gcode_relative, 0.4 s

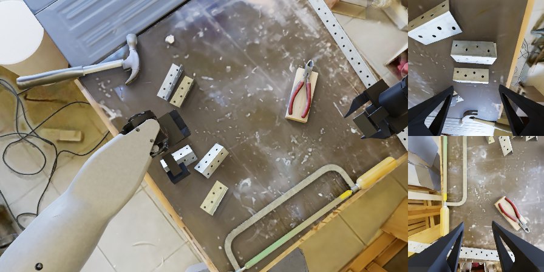R 508 -280 142, -15 40 -90, 94 33 -1, 54. L 601 140 52, 10 -6 -99, -30 95 -9, 89. Camera 436 85 914, 17 -5 -98, -26 -97 0

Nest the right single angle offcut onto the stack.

T1 G91 G1 X0.0 Y0.0 Z0.0 A0.0 B0.0 C0.0 S54.3
T2 G91 G1 X2.8 Y-3.5 Z-7.9 A0.0 B0.0 C0.0 S90.0
